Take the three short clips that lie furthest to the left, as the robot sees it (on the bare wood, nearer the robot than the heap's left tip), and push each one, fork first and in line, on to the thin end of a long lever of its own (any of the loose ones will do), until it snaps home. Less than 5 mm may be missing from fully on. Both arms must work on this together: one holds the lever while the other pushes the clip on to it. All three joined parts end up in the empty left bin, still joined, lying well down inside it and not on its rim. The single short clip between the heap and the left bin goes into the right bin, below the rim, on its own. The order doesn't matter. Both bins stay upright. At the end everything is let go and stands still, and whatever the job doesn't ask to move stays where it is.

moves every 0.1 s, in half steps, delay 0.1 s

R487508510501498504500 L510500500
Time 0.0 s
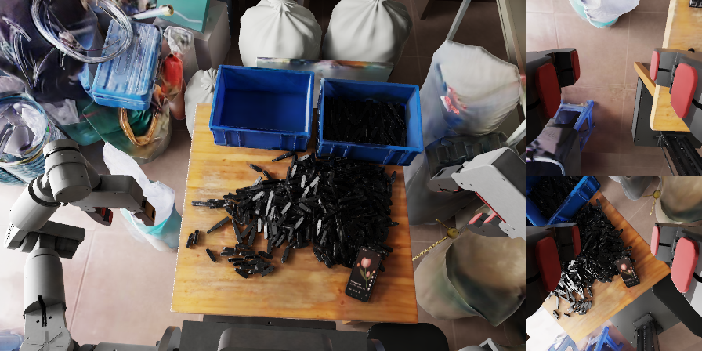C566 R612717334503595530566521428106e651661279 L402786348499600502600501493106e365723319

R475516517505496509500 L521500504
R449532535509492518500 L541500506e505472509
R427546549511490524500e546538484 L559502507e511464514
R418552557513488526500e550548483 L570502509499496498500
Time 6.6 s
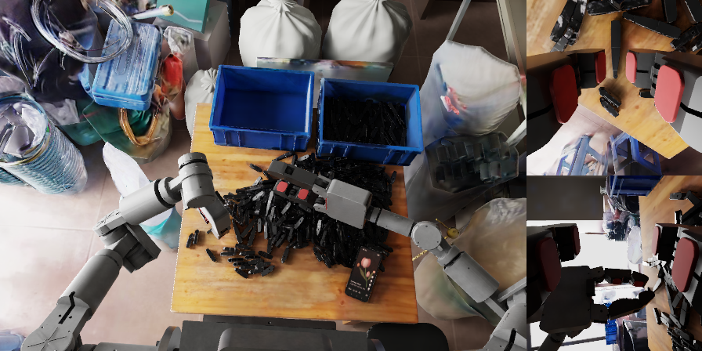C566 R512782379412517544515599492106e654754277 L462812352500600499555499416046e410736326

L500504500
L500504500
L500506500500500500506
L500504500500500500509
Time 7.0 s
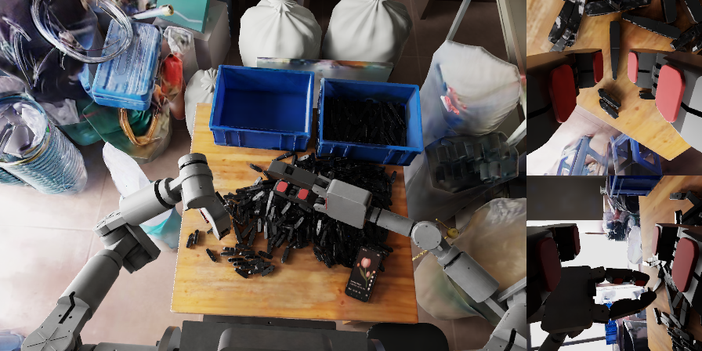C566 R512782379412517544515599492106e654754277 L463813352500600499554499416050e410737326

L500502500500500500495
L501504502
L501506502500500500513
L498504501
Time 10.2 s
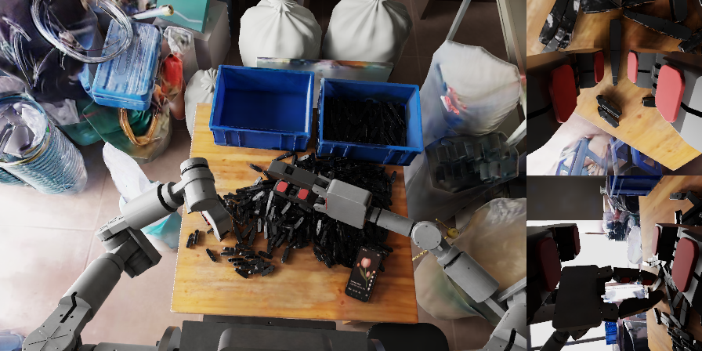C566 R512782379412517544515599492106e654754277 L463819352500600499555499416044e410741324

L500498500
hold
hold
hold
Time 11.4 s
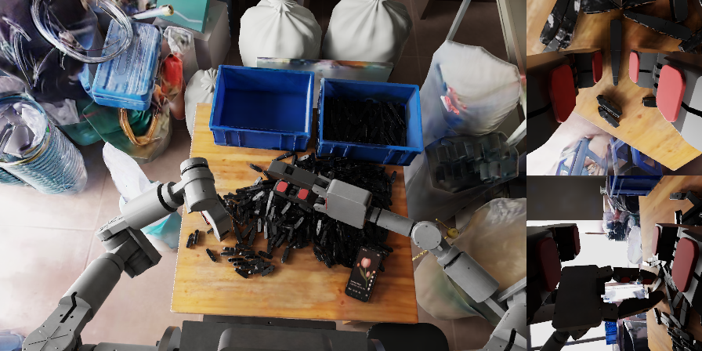C566 R512782379412517544515599492106e654754277 L463819352500600499555499416047e410741324

hold
L500500500500500500507
hold
hold
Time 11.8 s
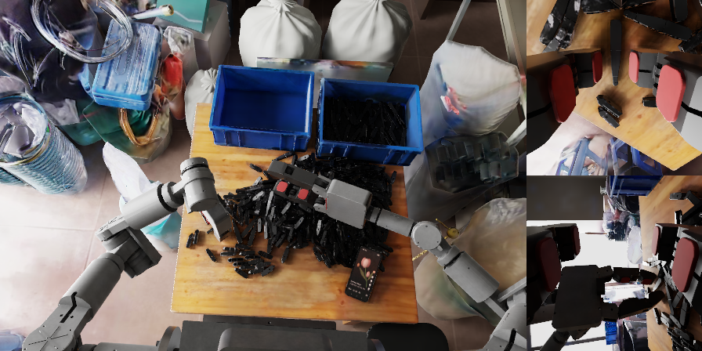C566 R512782379412517544515599492106e654754277 L463819352500600499555499416045e410741324

hold
L500500500500500500511
hold
hold
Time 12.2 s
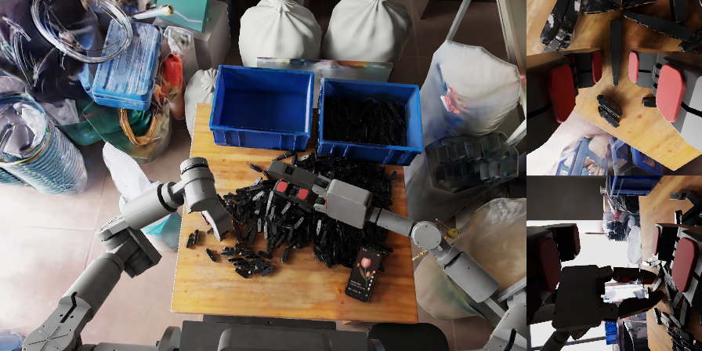C566 R512782379412517544515599492106e654754277 L463819352500600499555499416042e410741324

L500500500500500500507
L500500500500500500506
hold
hold
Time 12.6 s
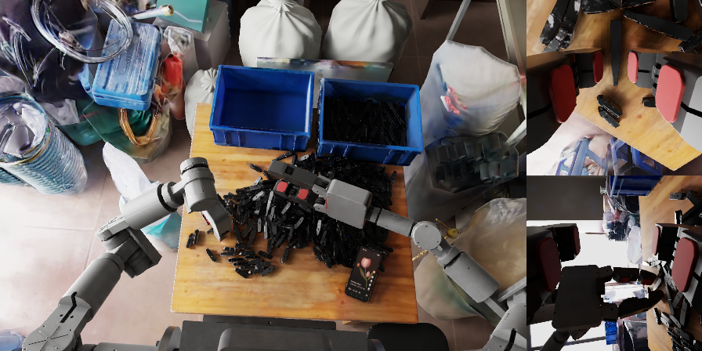C566 R512782379412517544515599492106e654754277 L463819352500600499555499416040e410741324

L500502500500500500508
hold
hold
L499500498500500500505
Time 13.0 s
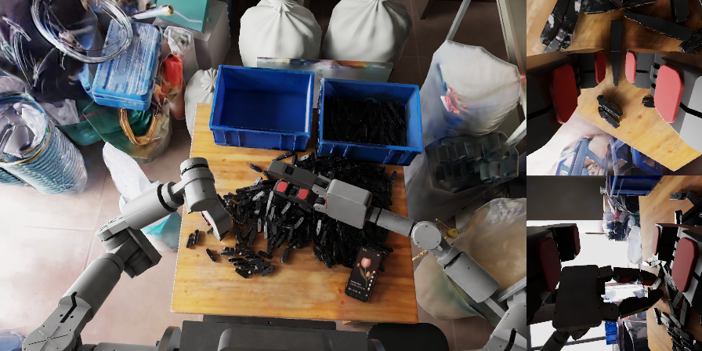C566 R512782379412517544515599492106e654754277 L463819352500600499555499416042e410741324

hold
hold
R491496489497494502500 L500502500500500500494
R482490481494486505500 L502502499500500500488
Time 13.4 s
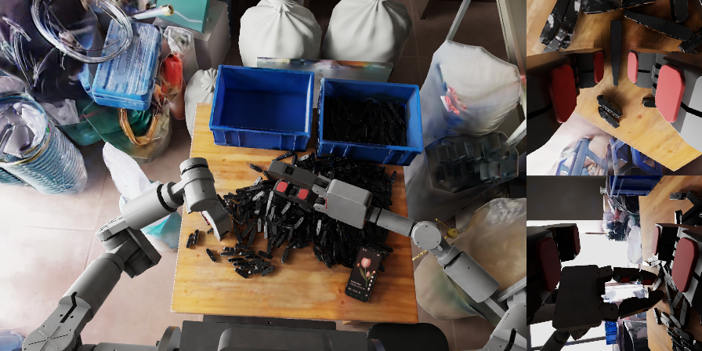C566 R512783378412517543515598491106e653754278 L463819352500600499555499416042e410741324

R464480457487474510500 L500502500500500500488
R448468439481464515500e437530534 L500504500500500500488
R440466436481464515500e421530542 L502506499500500500488
R435470436484464515500 L500506500500500500491
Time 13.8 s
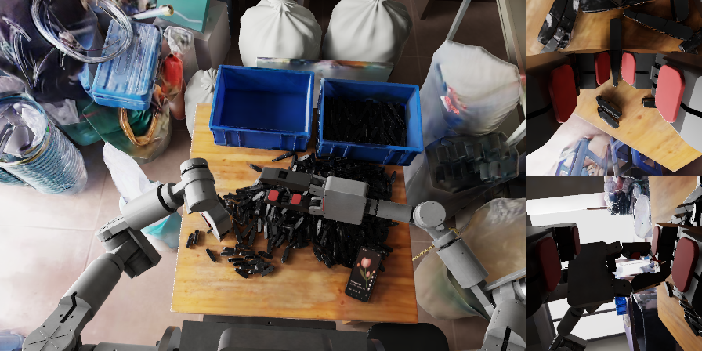C566 R504778369404513523510598484106e645757283 L463820352500600499555499416013e410741324

R437480458490476510500 L501502502500500500495
R438488480494488505500
R457496493497494502500e450516511 L500494500e508506497
R473500498e462520500 L500486500e507502499
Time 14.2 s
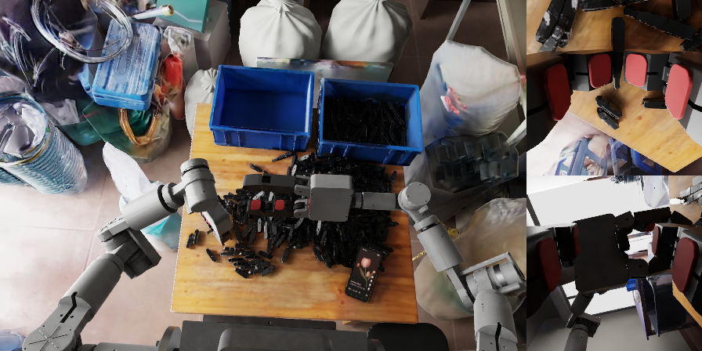C566 R491774361401508508506597478106e631759291 L462820352500600499555499416003e410741324

R485502497 L502462499501498494504
R496502498 L503440498499494488500
L510430497494480469500
Re487514493 L515430496489468453500
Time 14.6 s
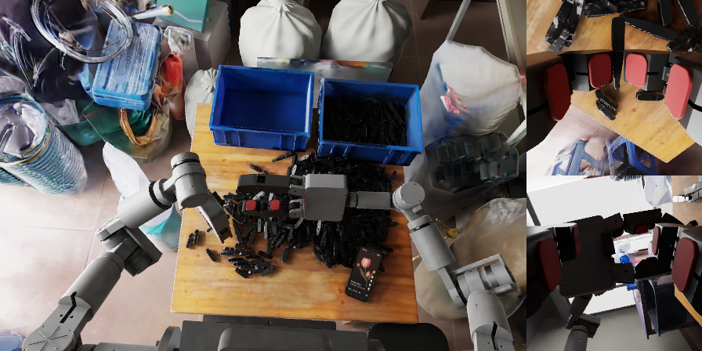C566 R488775361401508507506597478106e627761291 L464811351509600498557494418003e407741324

Re484516492 L516436495484462441500e393542470
L517442492480458435500e390564447
L521442491473460433500
L519442495467462432500
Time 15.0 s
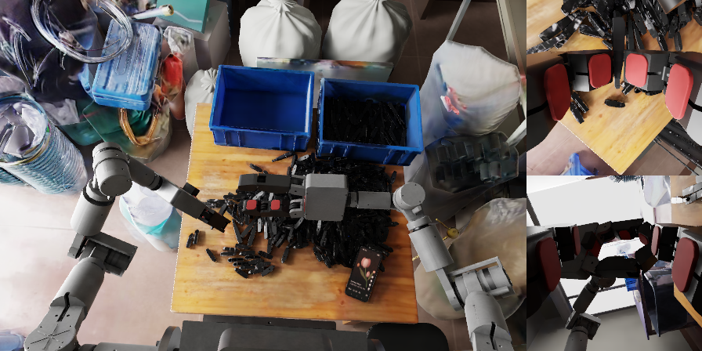C566 R489775362401508508506597477106e625763290 L467797351551586495567456441003e389751316

L523444490460466432500
Re483516491 L524444489458470434500
Re481516492 L525446490455476433500
L529446488453482433500
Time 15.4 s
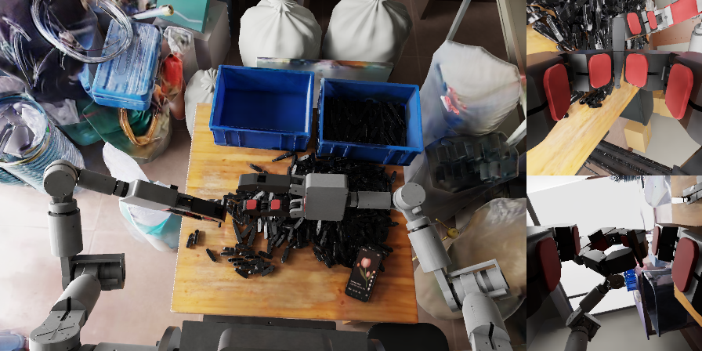C566 R489775362401508507506597477106e624764289 L472784349588548492545414475003e382765301

L528448491452486436500
L528450491455492439500
L519464495466496456500
Re484512492 L512476496478498472500
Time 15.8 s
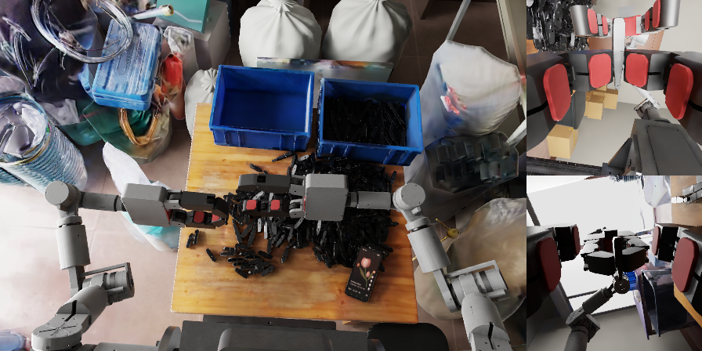C566 R489775362401508507506597477106e623765289 L478774347600502492503401510003e386773292

Re485512494 L506488498490500487500
hold
hold
hold
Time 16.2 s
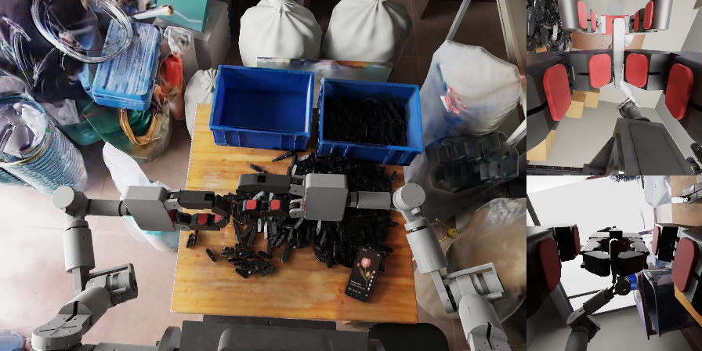C566 R489775362401508507506597477106e621766289 L479772347599492493493402517002e388774291

hold
hold
hold
hold
R489498496
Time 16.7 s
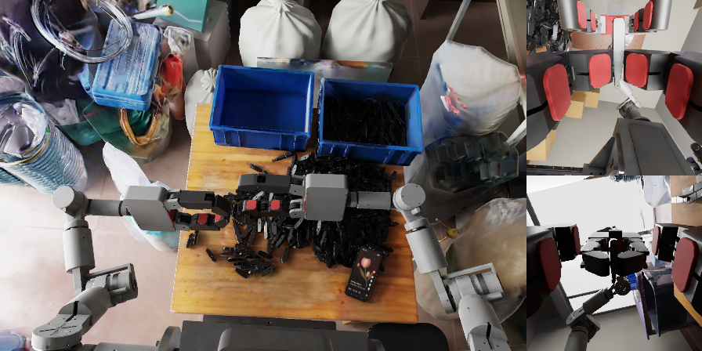C566 R489775362401508507506597477106e621766288 L479772347599492493493402517002e388774291

R477496490500502500500
R464498490
R454502493
R461502492
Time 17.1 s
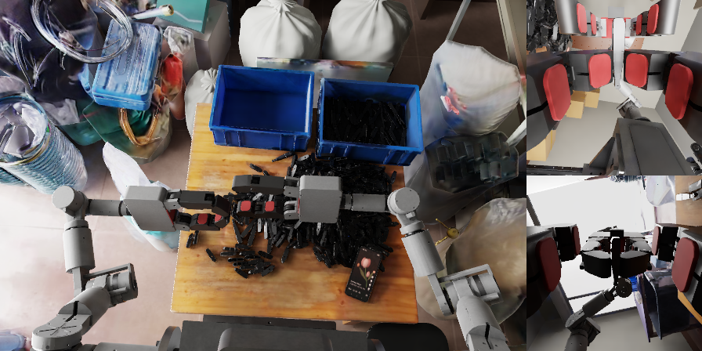C566 R483774360401508508506597477106e619767287 L479772347599492493493402517002e388774291

R472500494e475510494
R485500497500500500460e481508495
R496504498500500500460
R500500500500500500460
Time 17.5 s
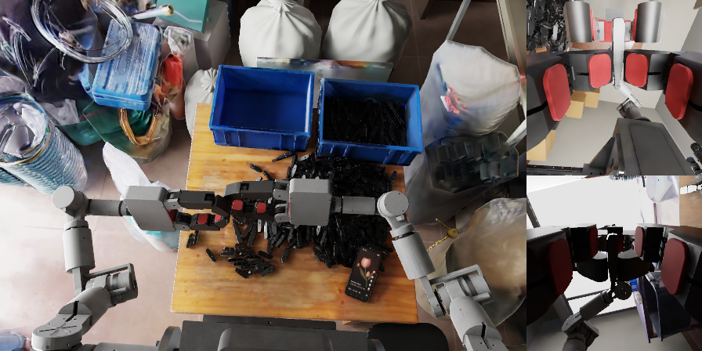C566 R478775358401508508506597477060e615769286 L479772347599492493493402517002e388774291

R500500500500500500460
R501500502500500500488
R501500502500500500485
hold
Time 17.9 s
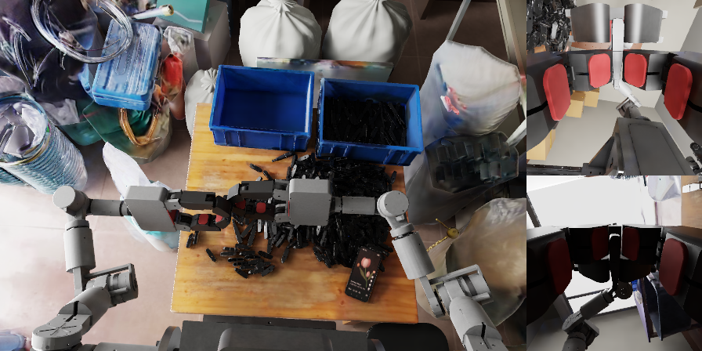C566 R477775358401508508506597477005e615769287 L479772347599492492493402517003e388774291

hold
hold
hold
R498500501
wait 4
R493500501
R486500501
R484502502
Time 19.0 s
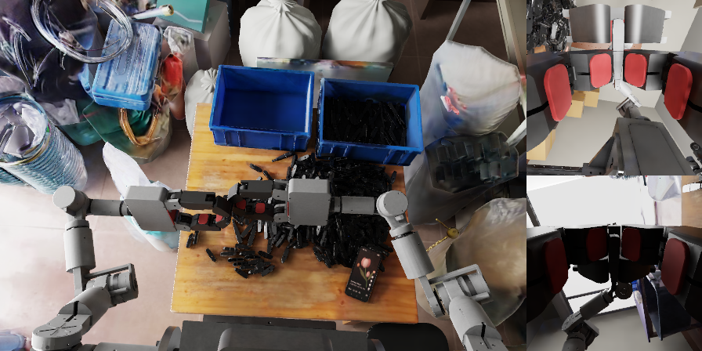C566 R477775358401508508506597477003e614769287 L479772347599492492493402517003e388774291

R484502502
R487502503
R491502502
R496500501
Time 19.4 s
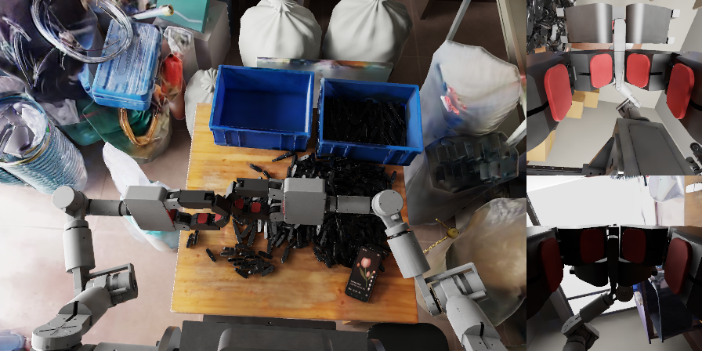C566 R474775359401508508506597477002e612768287 L479772348599492493493402517002e388774291

hold
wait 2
L500500500500500500540
L500500500500500500540
L500500500500500500540
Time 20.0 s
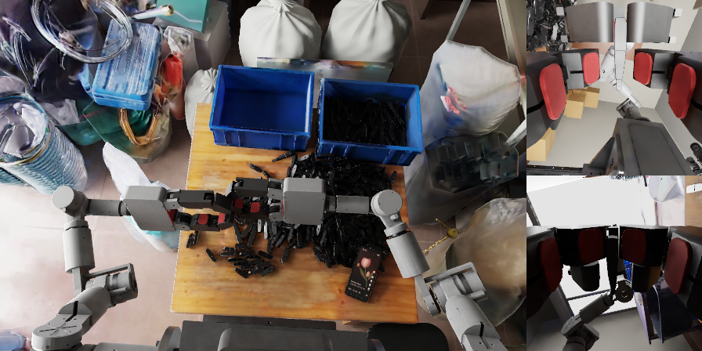C566 R473775359401508508506597477002e612768288 L479772347599492493493402517040e388774291

L498500501500500500540
L497500500500500500540
L497500500500500500527
L478500497500500500509
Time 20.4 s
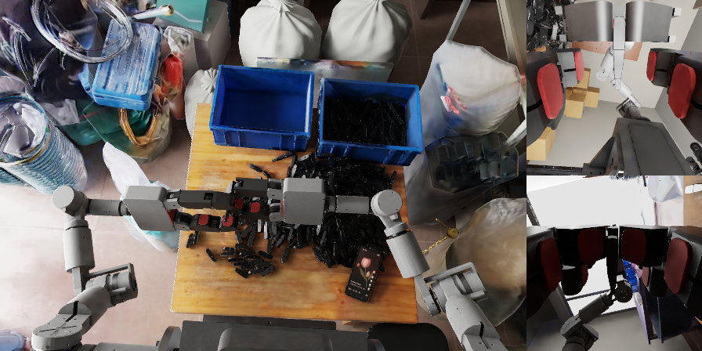C566 R474775359401508508506597477002e611768287 L479772347599492493493402517102e387774291

Re491506495 L458500492
Re489508493 L441502490506500501500
L430504489511500504500
R501508514503506498498 L435508495537500514500
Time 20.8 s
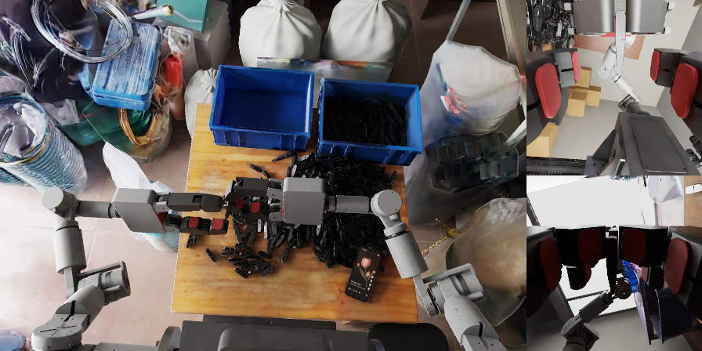C566 R473775359401508508506597477002e611769287 L469772345599493492494401515106e383772292

R505514529506512495498 L450508501560502522500
R510524561513522490498 L458512508576508529500
R512536587516532488498 L463514511588512535500
R513538594517536486498 L464514513593518534500
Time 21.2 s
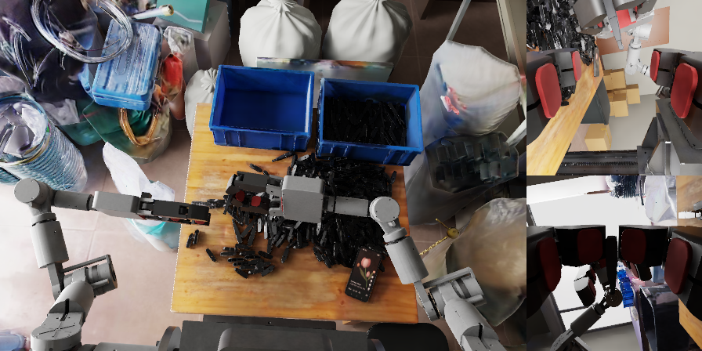C566 R475778369403512521508598483002e611771284 L459774346598515490511406467106e375767295

R515538595517534486499 L463514511590524534500
R513530569514524489499 L463514511586532535500
R509518547509518493499 L464512513584540536500
R504510522502508496499 L470518511580546537500
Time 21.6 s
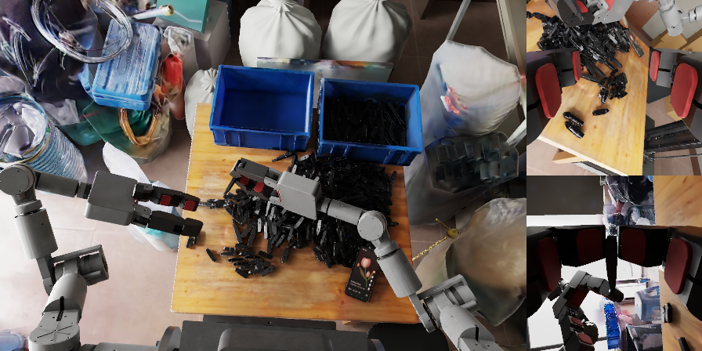C566 R477786386411517543514599491002e609775279 L451778348589546491516452414106e372759301

R501502507e502498503 L475522510577552536500
R502500503 L485528504571560536500
R504500505 L494534499567564537500e498462530
L500538497561568536500e502460532
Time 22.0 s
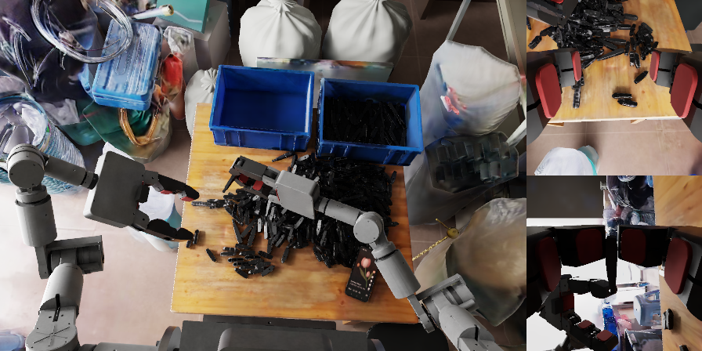C566 R477785387412517544515599492002e608775279 L447783349568572492481507402106e371750309

L500538497557572537500
L499538498550576537500
L500538497542580538500
L500536497535584539500
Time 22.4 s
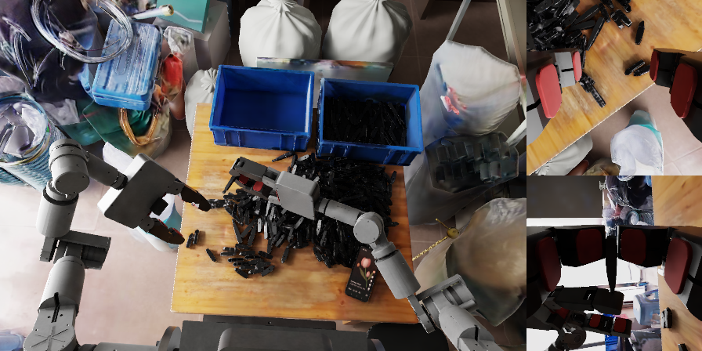C566 R477786386412517544515598492002e608775278 L447792348542591494428528436106e376742317

L500536500530586538500e546446543
L502540499522584538500e551448536
L500542497517580538500
L500546500511556527500
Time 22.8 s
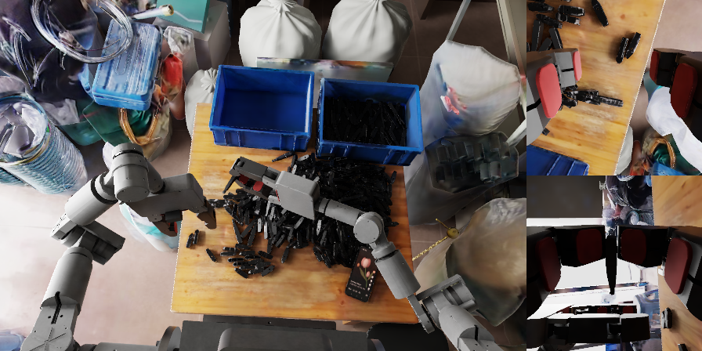C566 R477786386412517544515598491002e608775278 L447801347511599496401511498106e387733325

L500550500507532515500
L497540500503514508500
L497530500
L498514501
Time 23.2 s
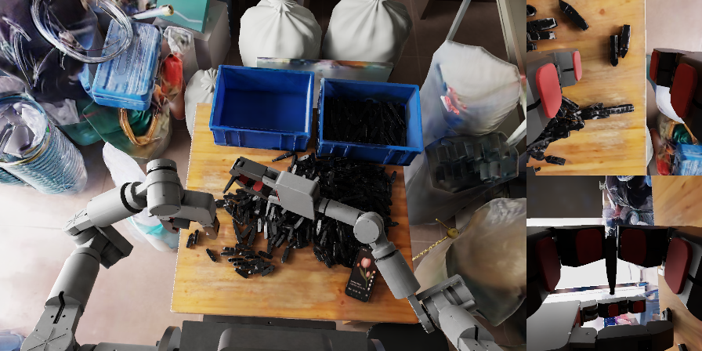C566 R477786386412517544515598491002e608775278 L447809347500600500402500520106e393734326

Re510498503 L500504500
Re510498503
hold
hold
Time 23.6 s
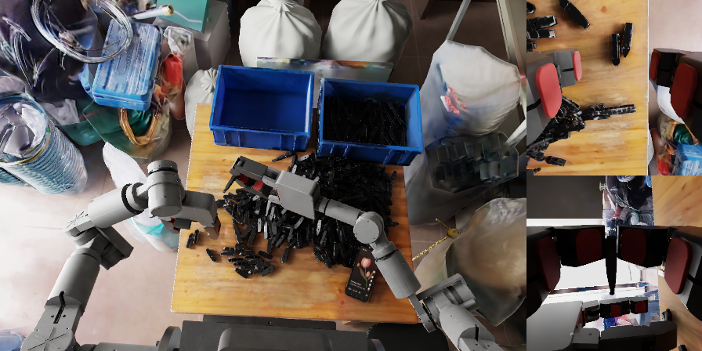C566 R477786387412517544515598492002e609775279 L448810347500600500402500520106e393735326

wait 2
R506498501 L482498499501500504500
R512496503 L464496500502500509500
R517496505 L437496501502500516500
R517498505 L419496500502500522500
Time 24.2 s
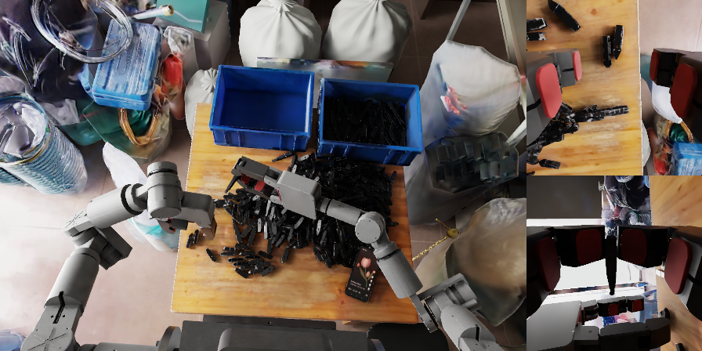C566 R479787387412518544516598491002e610775279 L443810347495600501402495521106e392734326

R507498502 L440506501501500517500
L468514505502500509500
L488514504
L497510502
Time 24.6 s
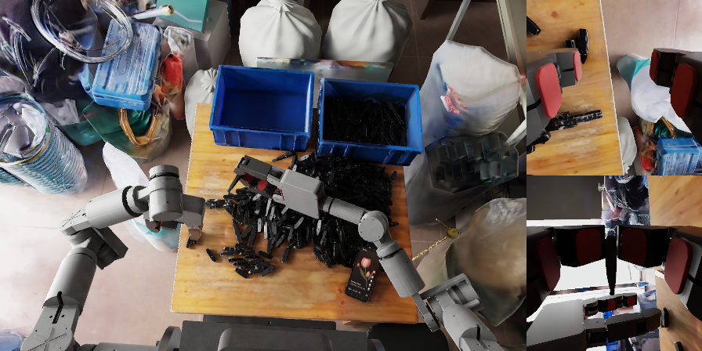C566 R480787388412518544515598490002e611774279 L432811347485599502403485520106e391734326

L500506503
Le508510497
Le509510498
hold
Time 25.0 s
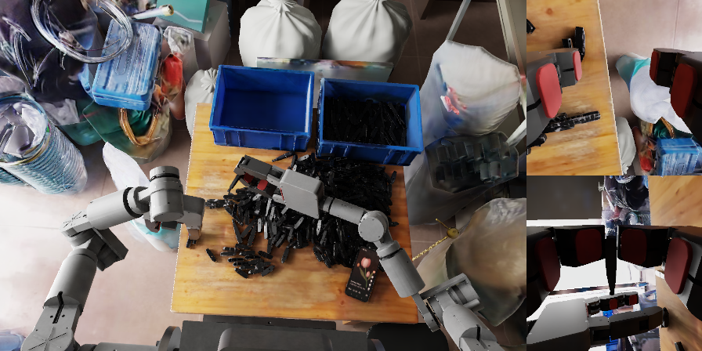C566 R480786388412518544515598491002e611774279 L431813348485599502403485520106e391735326

hold
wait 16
L502500509
L504500515
L504500518
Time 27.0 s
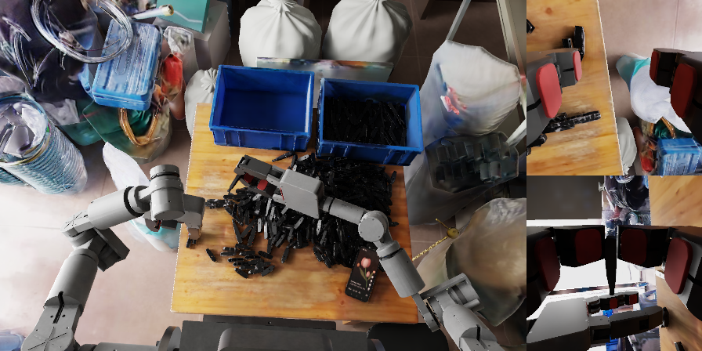C566 R480786388412518544515598491002e611774279 L431813349485599502403485521106e392735326

L504500515
L503500513
L501500512
L503498510e513506500
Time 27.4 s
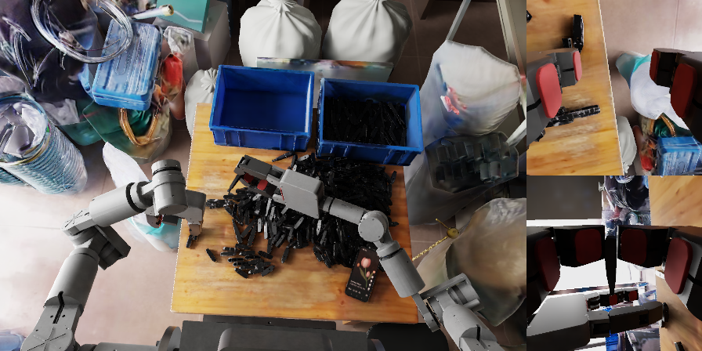C566 R480786388412518544515598491002e611774279 L432813352485599502403485521106e393734326

L503498510e516508500
L503500510
L502500509
L501500507
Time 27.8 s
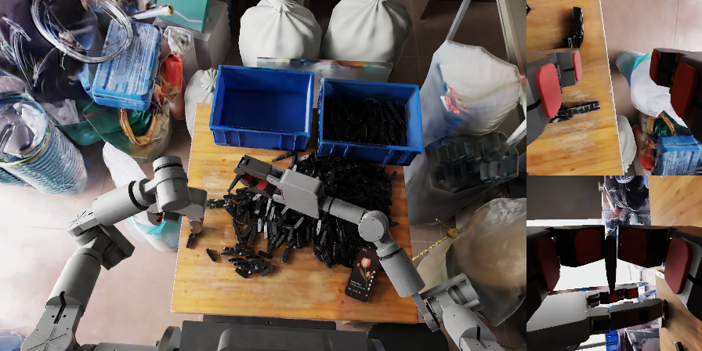C566 R480786388412518544515598491002e611774279 L432813354485599502403485521106e394735326

L502500506
L502500506
L502500506
L502500506
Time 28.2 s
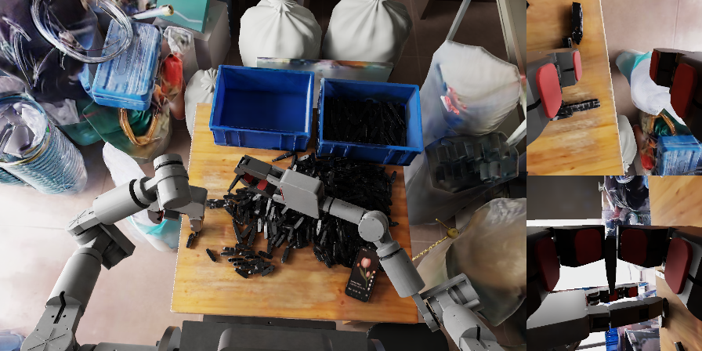C566 R480786388412518544515598491002e611774279 L432813355485599502403485521106e395734326

L502500506
L501500504
L501500504e510506500
L502500506e512506499
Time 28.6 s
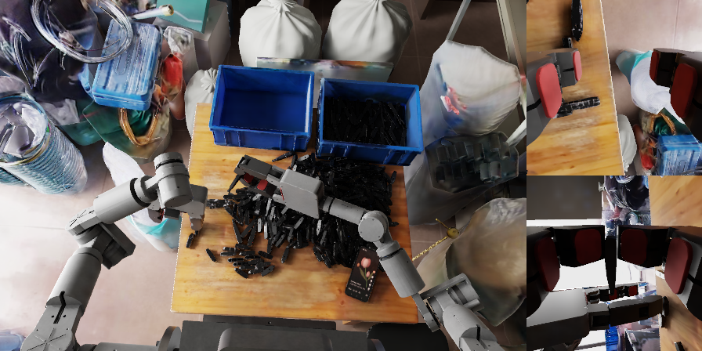C566 R480786388412518544515598491002e611774279 L433813356485599502403485521106e395734326

L502500506
L501500504
L501500504
L502500506
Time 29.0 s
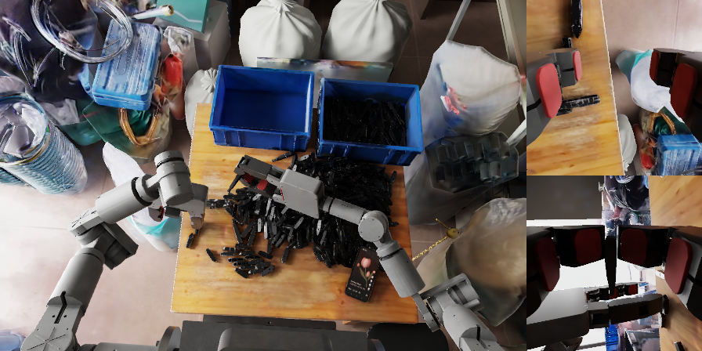C566 R480786388412518544515598491002e611774279 L433813357485599502403485521106e396735326

L502500506
hold
hold
hold
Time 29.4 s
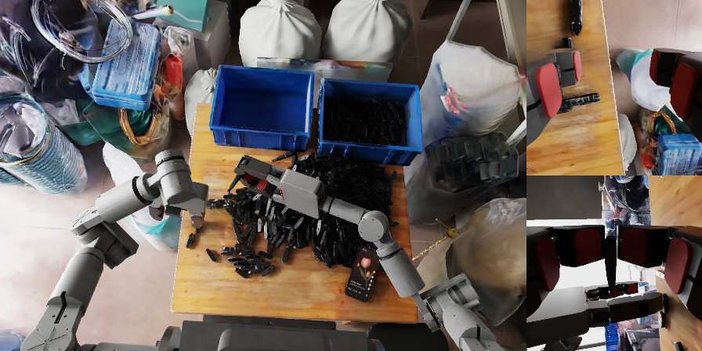C566 R480786388412518544515598491002e611774279 L433813358485599502403485521106e396734327

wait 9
L504494499
L509488498500500497500
L528486493498500491500
L545486493497500487500
L555494493496498485500
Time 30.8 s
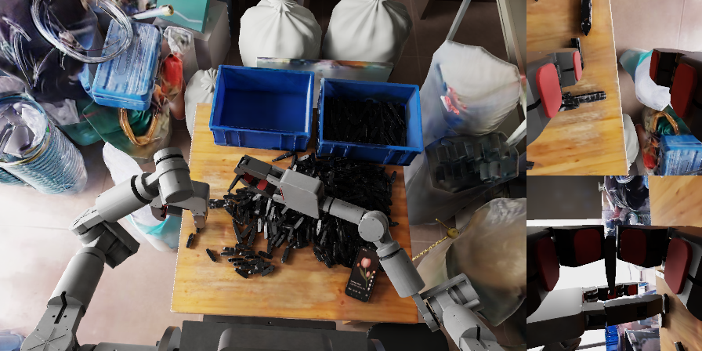C566 R480786388412518544515598491002e611774279 L437811357489599501403489520106e397734327

L561504490496498482500
L545506493499500488500
L523506494498500494500
L510504497
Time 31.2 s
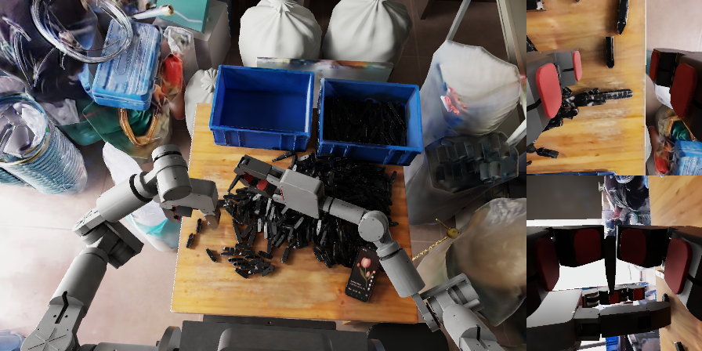C566 R480786388412518544515598491002e611774279 L448811356499600500402499520106e399735326

hold
hold
hold
L501506502502500499494
L505510503502498499494
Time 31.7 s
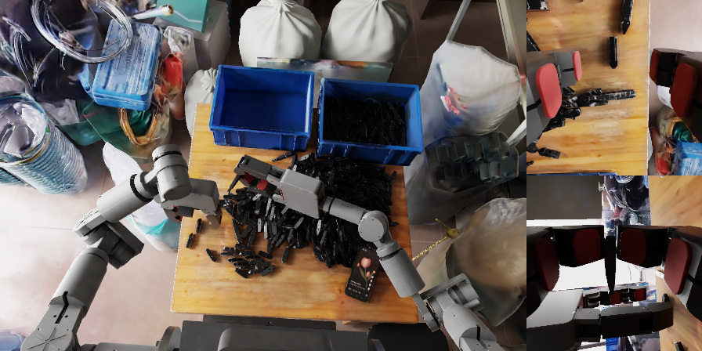C566 R480786388412518544515598491002e611774279 L449811355500600499402500519101e399735326

L507510502500498500488
L501510502500500500488
L500512500500500500488
L499514498500500500488
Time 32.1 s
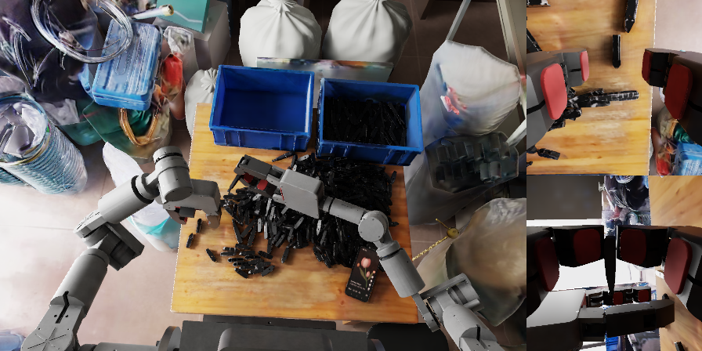C566 R480786388412518544515598491002e611774279 L450813356500600500402500518072e399737326

L500514500500500500495
L500516500500500500488
L500516500500500500509
L499514498500500500493
